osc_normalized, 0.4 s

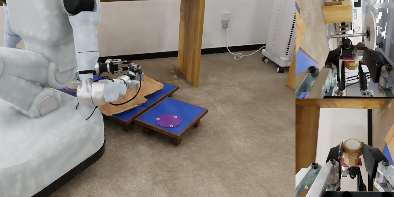R 501 -98 306, 97 26 2, 2 0 -100, 28. L 502 -36 307, 76 -65 2, -6 -4 100, 34. Camera -823 -1100 959, 73 51 -46, 58 -82 0

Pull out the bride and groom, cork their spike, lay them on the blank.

[0.001, -0.006, -0.002, 0.000, 0.000, 0.000, 0.68, 0.010, -0.006, 0.020, 0.000, 0.000, 0.000, 0.64]
